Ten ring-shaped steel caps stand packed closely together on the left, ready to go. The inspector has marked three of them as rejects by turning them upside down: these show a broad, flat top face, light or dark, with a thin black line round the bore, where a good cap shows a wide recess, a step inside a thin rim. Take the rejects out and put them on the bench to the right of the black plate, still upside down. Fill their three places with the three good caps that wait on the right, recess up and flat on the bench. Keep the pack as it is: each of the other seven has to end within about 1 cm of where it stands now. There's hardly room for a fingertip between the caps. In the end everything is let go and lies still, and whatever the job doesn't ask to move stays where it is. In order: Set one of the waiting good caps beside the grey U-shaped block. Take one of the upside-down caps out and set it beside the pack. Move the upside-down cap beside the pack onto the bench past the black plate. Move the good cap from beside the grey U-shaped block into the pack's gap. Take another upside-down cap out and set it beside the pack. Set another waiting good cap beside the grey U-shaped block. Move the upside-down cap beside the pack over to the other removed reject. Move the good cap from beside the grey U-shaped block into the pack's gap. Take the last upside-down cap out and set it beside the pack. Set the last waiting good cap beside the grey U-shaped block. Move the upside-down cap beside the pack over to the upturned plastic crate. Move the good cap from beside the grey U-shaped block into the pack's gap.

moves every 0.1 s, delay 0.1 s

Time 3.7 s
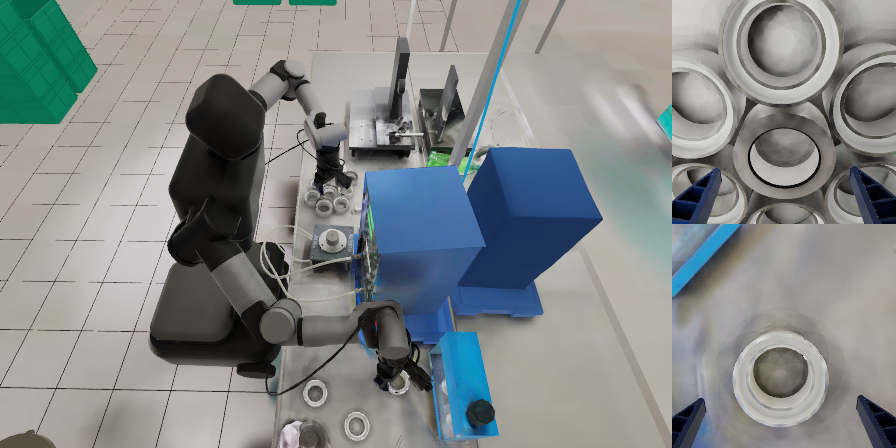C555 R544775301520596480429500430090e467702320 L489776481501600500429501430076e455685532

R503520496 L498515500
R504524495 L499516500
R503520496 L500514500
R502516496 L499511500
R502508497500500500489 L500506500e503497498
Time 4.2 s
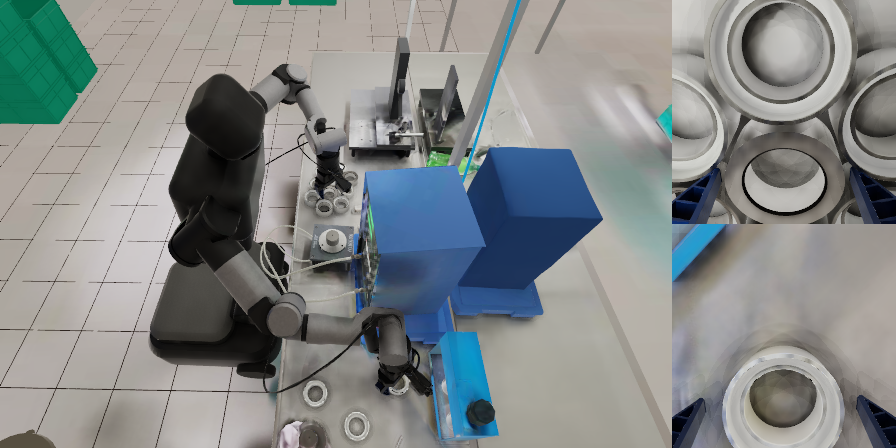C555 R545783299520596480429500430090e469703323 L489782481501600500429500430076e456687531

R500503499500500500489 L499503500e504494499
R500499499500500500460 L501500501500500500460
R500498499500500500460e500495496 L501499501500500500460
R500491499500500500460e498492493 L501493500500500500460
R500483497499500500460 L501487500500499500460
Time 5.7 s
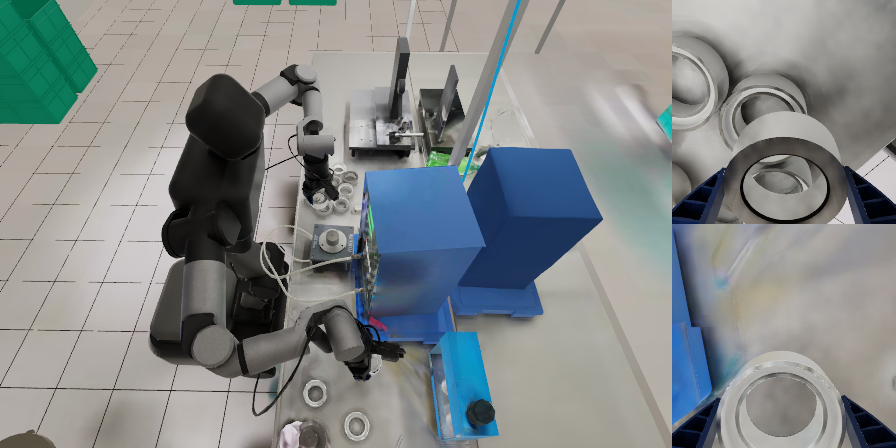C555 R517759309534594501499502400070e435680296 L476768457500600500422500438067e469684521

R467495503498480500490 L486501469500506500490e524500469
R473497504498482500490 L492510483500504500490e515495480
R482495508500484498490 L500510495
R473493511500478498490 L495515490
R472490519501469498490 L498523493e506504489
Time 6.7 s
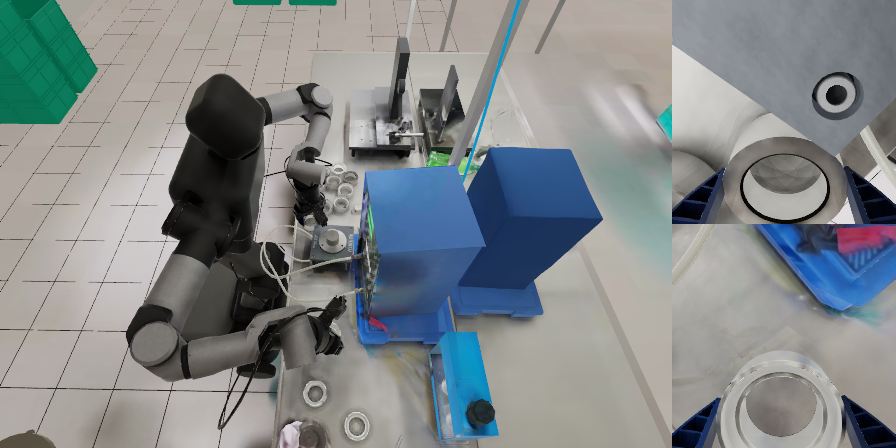C555 R492750328520592535586501449070e416672293 L471782446500600500418500443068e479690506

R490485531502466498490e521479500 L500501499499500500507e504489496
R491485535502466498490e526469502
R490488545501472500490 L500492501
R493490549501480500490 L500484500
R495492535501487499490 L501487499
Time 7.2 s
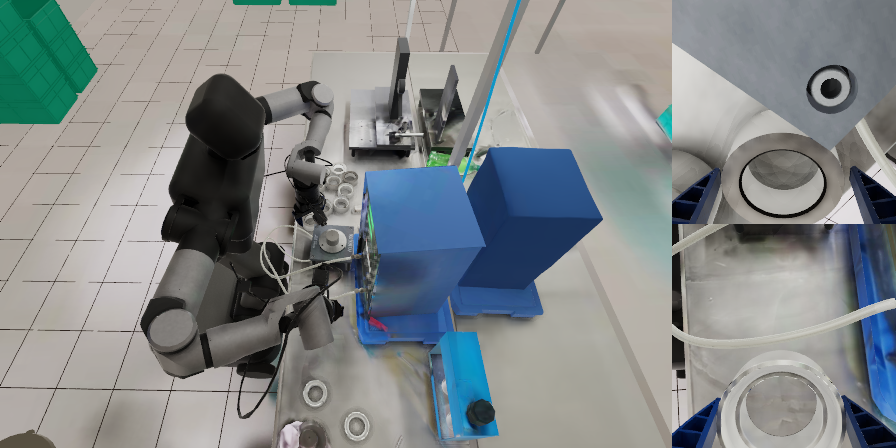C555 R487744349500589546600500499070e428666294 L471780446499600500418499443076e480686507

R498494538500494500490e515530497 L504485505
R501494560502497500490e525555497 L505480513500499500500e496473511
R503490579504497497490 L514483531500497499500e484469528
R503491576503499497490 L519491547500496499500
R501491575503499498490 L522495560501493500500
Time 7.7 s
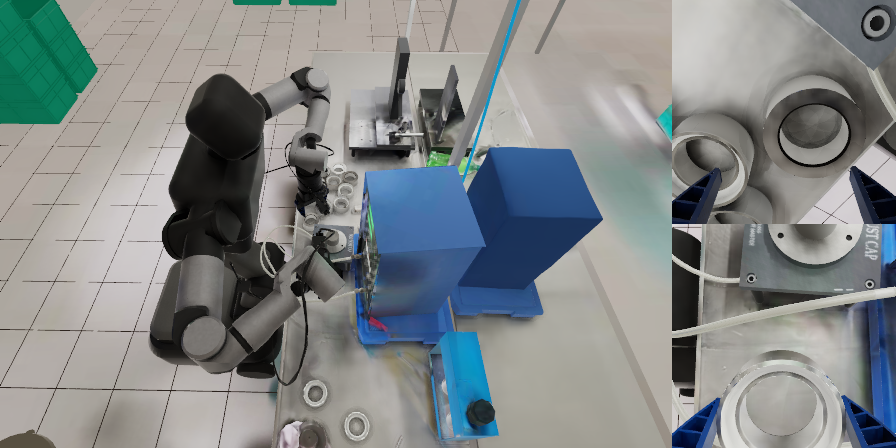C555 R486742376499589546600501501070e443676299 L476772457500600500419500442076e473676515

R501492573503499499490 L522495564500492500500
R503493573502499499490 L524495566500492500500
R505495572501500499490e560512547 L524495567500492500500
R511496572499499498490e560501557 L523496562500492500500
R516498569497499498490 L521496558500492499500e470493515
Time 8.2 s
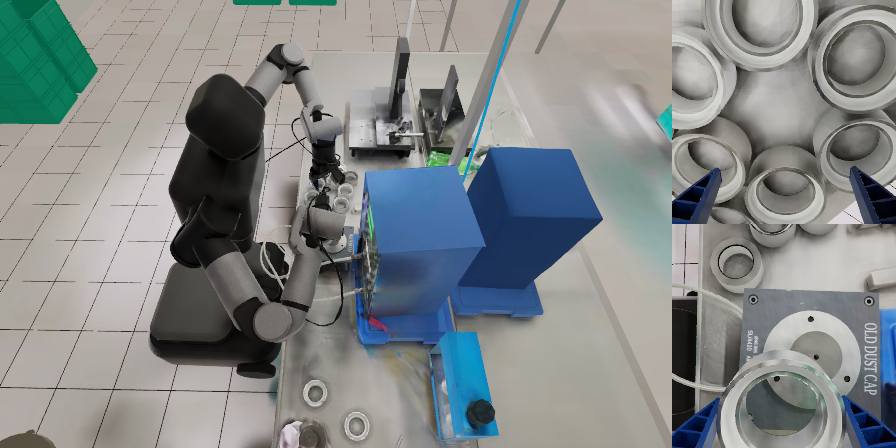C555 R488741411500588547600501499070e469688319 L487770490500600500425500434076e454667532

R521501568495499499490 L515497540500494499500e480498509
R523503567493499500490 L511498526500496499500
R523514559492500500490e528484572 L505499510
R521525552492500499490e517485565 L503499504
R516545531492500499490
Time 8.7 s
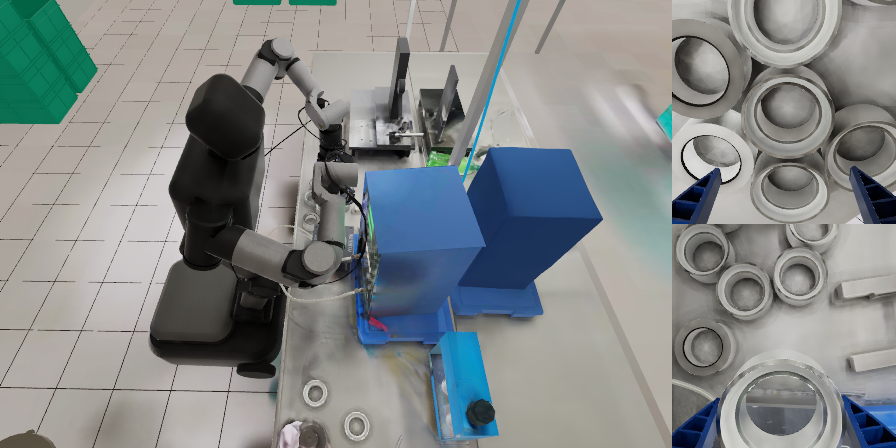C555 R498747442500593536600501499070e486688351 L491769502500600501429500430076e446665535

R509557519493500499490 L502500499
R503565506493501501490 L502500499
R499565503495500501490e494523518 L502500499
R499552499e495518509
R499538498
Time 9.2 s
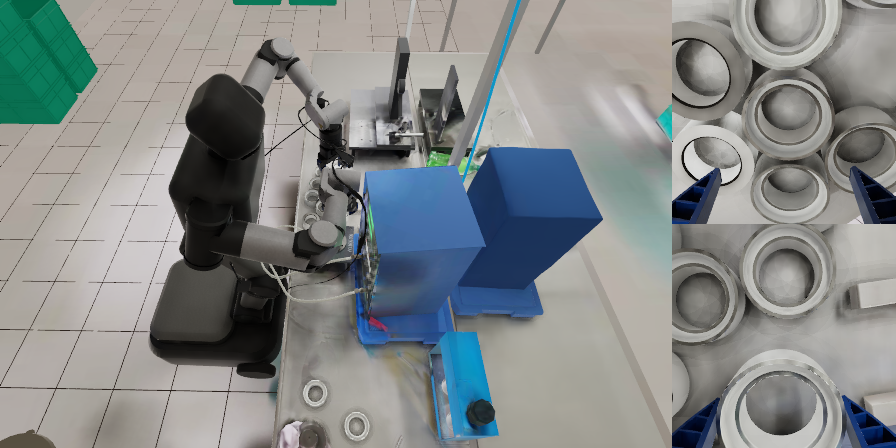C555 R500777446500596527600500500070e486695366 L491769502500600500429500430076e446665535

R501523500
R500515501
R501507501501500500521
R500503501501500500521
R500500501500500500518
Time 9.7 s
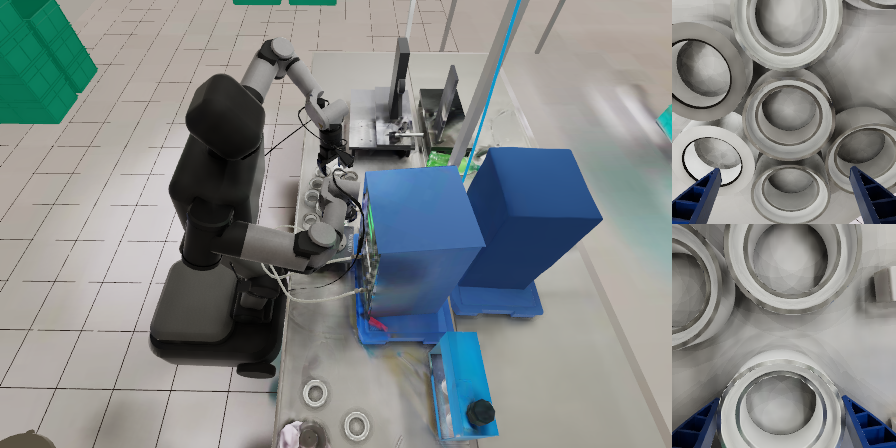C555 R500784447500596528600500500086e484699367 L491769502500600500429501430076e446665535

hold
hold
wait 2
R501494500
R501488500
R500478500
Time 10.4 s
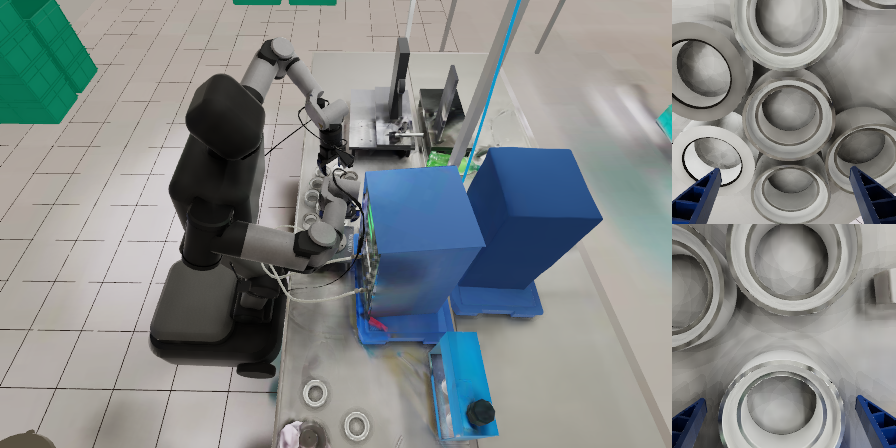C555 R500782447500596527600500500089e485698367 L491769502500600500429501430076e446665535

R498471500
R488477499
R479486498
R462495496
R451498494
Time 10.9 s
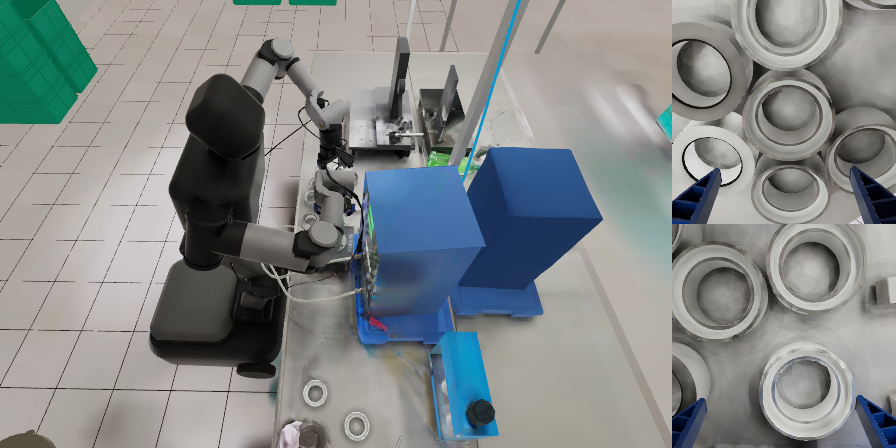C555 R489772446500596528600500498089e486694364 L491769502500600500429501430076e446665535

R448500494e501496494
R453500494e502495498
R468500495
R479500497
R491500499
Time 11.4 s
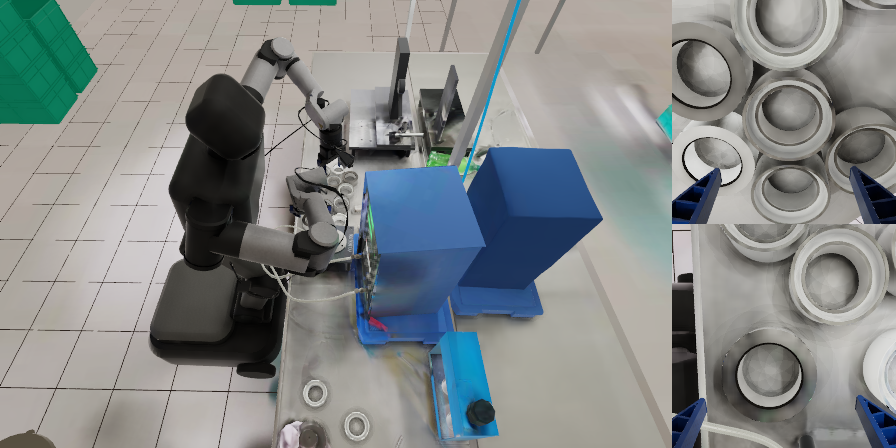C555 R472772444500596528600500499089e486693363 L491769502500600500429501430076e446665535

R496501500e501495501
Re501495500
hold
hold
hold
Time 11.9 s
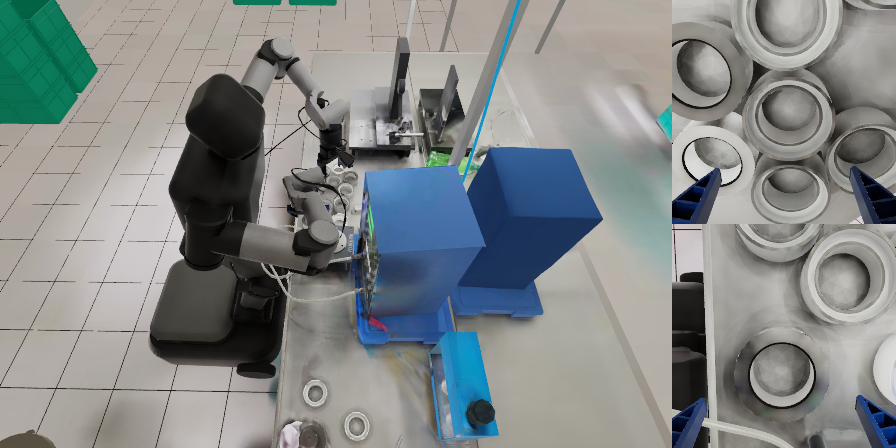C555 R471772444500596528600500500089e486693364 L491769502500600500429501430076e446665535

R501507502
R501513504
R499521507
R499525509
R498522507
R498517505
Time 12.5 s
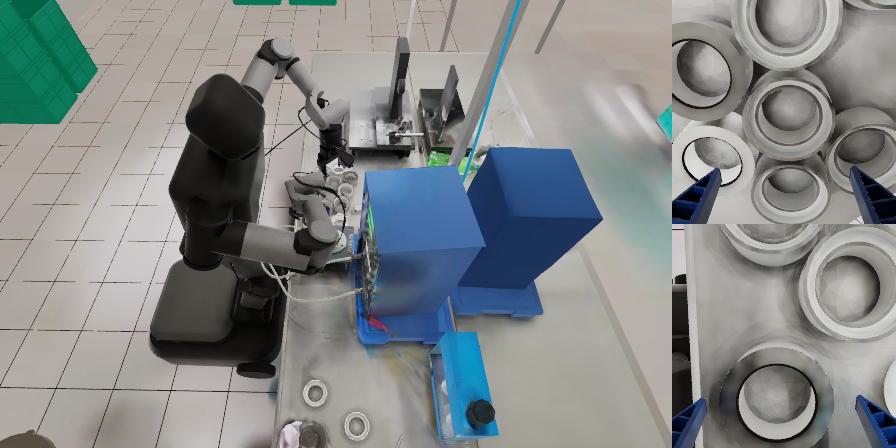C555 R472781447500596527600500499089e485697366 L491769502500600500429501430076e446665535

R499510503500500500490
R499504502500500500490
R499500501501500500460
R499499501501500500460
R499492500501500500460
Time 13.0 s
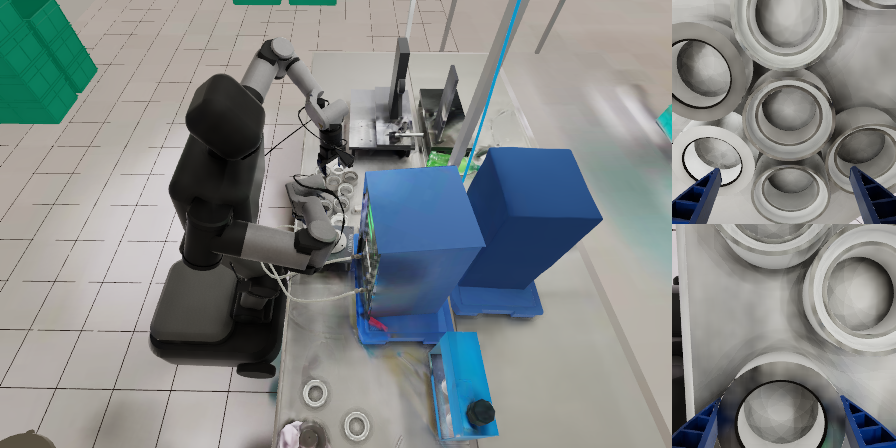C555 R472784447500596528600500499068e485697367 L491769502500600500429501430076e446665535

R500484501501500500460
R501462503503499500460e508478495
R501446503504499499490
R503434502505500498490
R503430500506500499490
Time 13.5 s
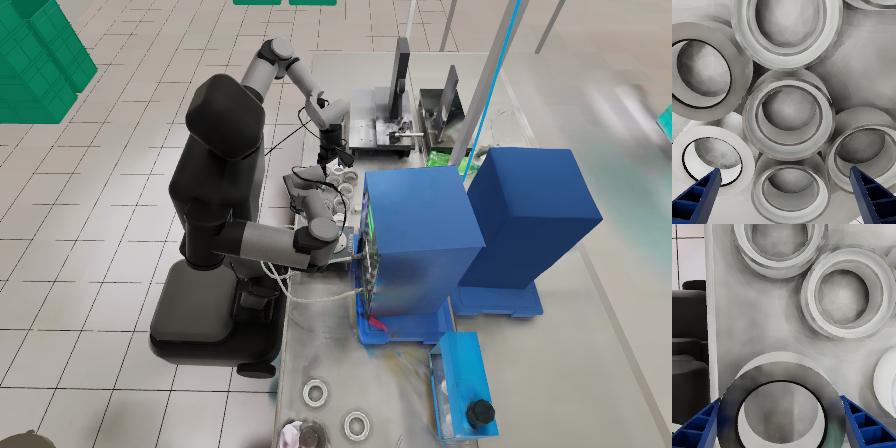C555 R471762446499595531600501499068e487688359 L491769502500600500429501430076e448666535

R508437488508499499490 L501501492
R512446475508499498490 L502502485500502500500
R516464455508501498490e488477432 L504503466500506501500
R518476444509501499490e475485417 L507504451500507500500
R518489434507502500490 L510505437499509499500
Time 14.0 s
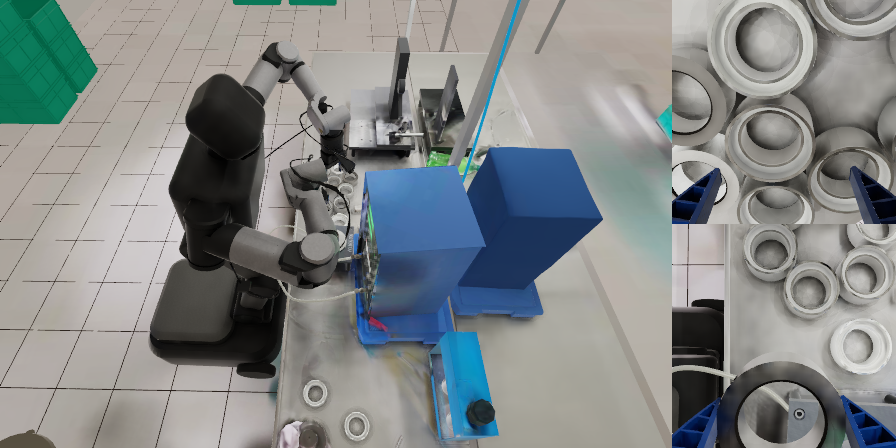C555 R477742427500590544600500500068e480676334 L493771487500600500425500434076e457670529

R516493434506504500490 L509506435499510500500
R513496432503506499490 L510506433500511500500
R511497432502508499490 L511506433500510500500e541527458
R507499432500510500490e435482453 L510505437499509500500e535524457
R505501430497512500490e434476465 L508506441499508500500
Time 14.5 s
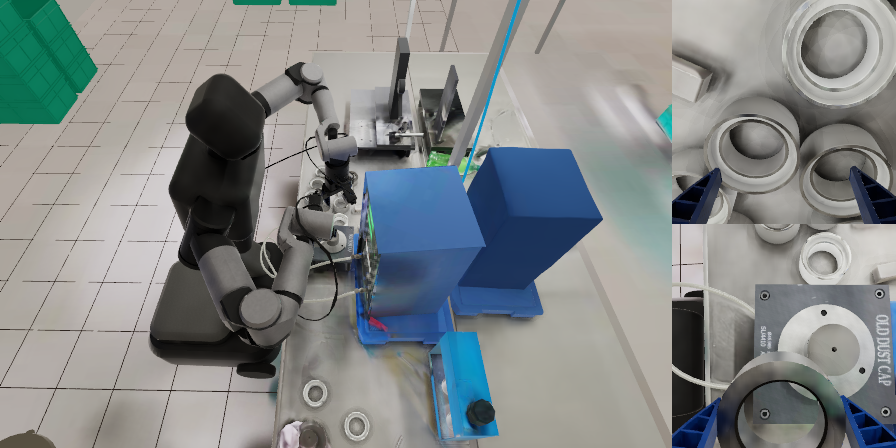C555 R483741393505588547599500489068e454666305 L498774455499600500416499446076e475679514

R502502430496513501490 L506504460500506499500
R502502430496513501490 L504502474500504499500
R503503429496513500490 L503501490
R503503428496513500490 L501500496
R502504427495514502490 Le503490496
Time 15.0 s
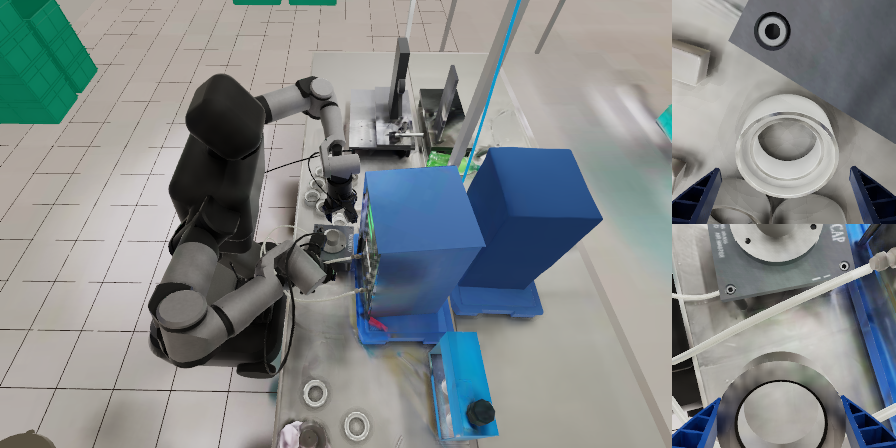C555 R484742362512591541596500472068e430651298 L500775446500600500413500450076e482683504

R502504427495514502490 Le503488496
R502515436495513502490
R502526444495512502490e501494503
R500545465495508503490e515512495
R499558478494507504490
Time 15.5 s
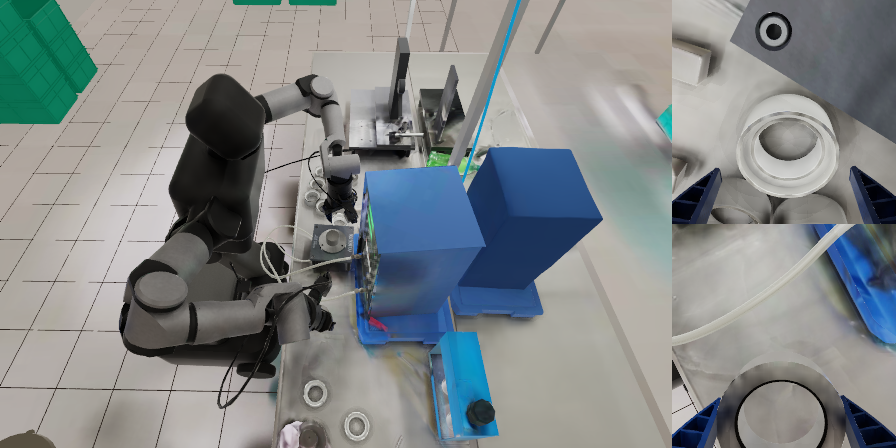C555 R486753332516595528588499453068e424646300 L500775446500600500413500450076e482680503

R497564496497504503490
R499563502498502502490 Le502491496
R498550504 Le502491496
R499536504
R501522502
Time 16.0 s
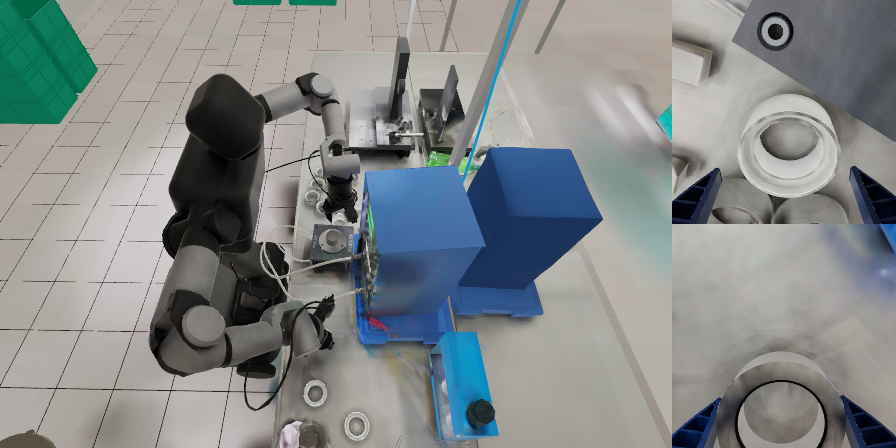C555 R485780330514596524586500450068e432663295 L500775446500600500413500451076e483678502

R500515502
R501508501500500499522
R501503501500500500522
R501500501500500500519
hold
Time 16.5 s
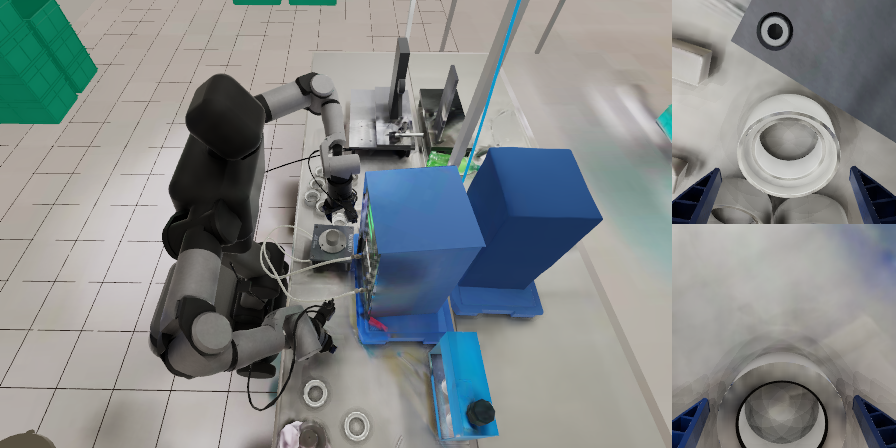C555 R485784330514596524586500449089e433667295 L500775446500600500413500451076e483678502

hold
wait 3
R500494501 L499505499
R500488501 L499509498
R500478498 L499514499
R500471496 L500517500
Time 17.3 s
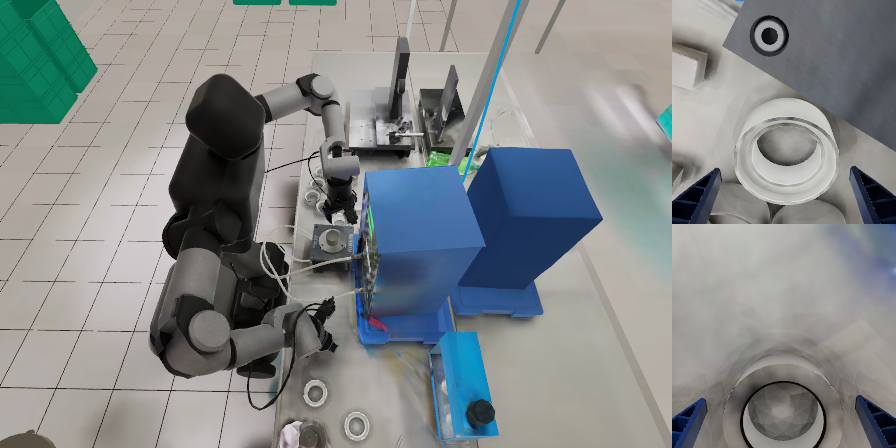C555 R485779331514596524586500449089e432664295 L500778445501600500413500451076e483679501

R500478484 L499516500
R499488474 L499513500
R497496455 L500507500
R495499444 L500503500
R494501435 L500500500500500500460
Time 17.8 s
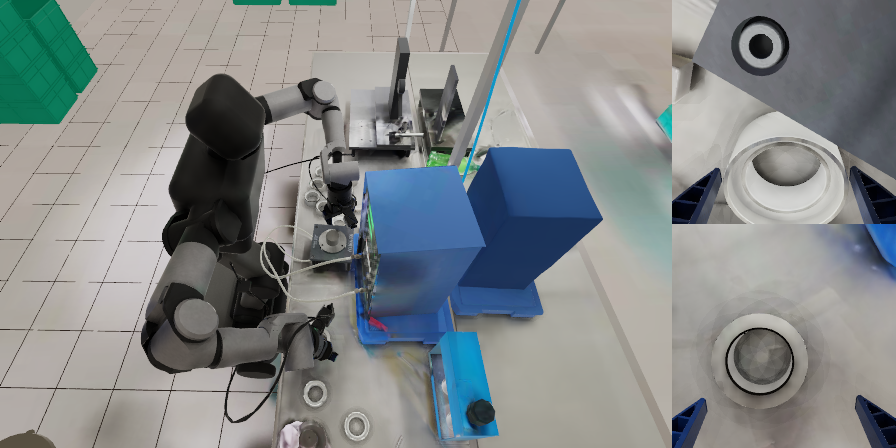C555 R485772317514596525587500451089e429657296 L500782445500600500413500450076e483682501

R493501435 L500500500500500500460
R493500440 L500493500500500500460
R495500447 L500485500500500500460
R496501464 L501473501500500500460
R497502476 L501465503
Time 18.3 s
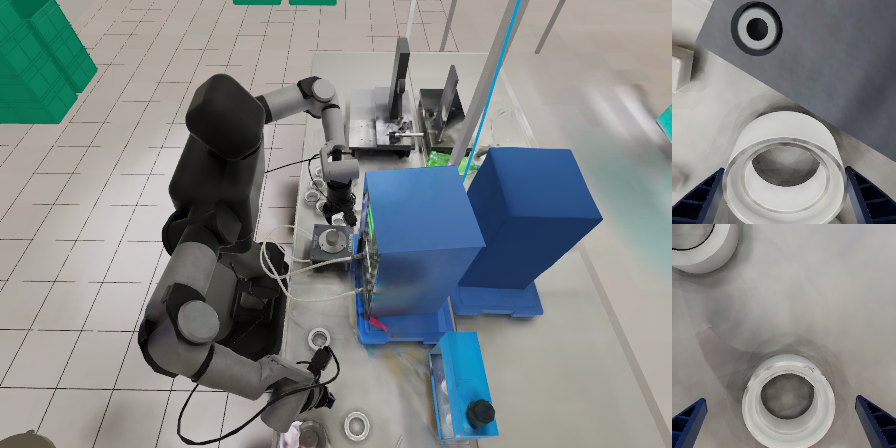C555 R483772290514596523586499450089e429658296 L499778446499600500413499450070e482679503

R497502490 L498474518500496499490
R497501496 L494486531499493499490
R498501500 L487496549500490500490
R498501500 L483500559500488500490
R498501500 L482502560501488500490
